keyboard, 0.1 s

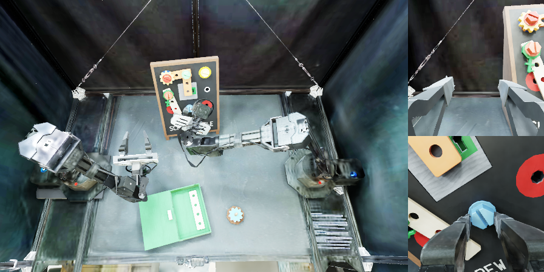R -57 812 520, -7 36 93, 88 46 -11, 25. L -247 758 385, -12 -11 99, 99 6 12, 50. Camera 962, 0 90 44, 100 0 0

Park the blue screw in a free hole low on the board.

R> z14 L> x1
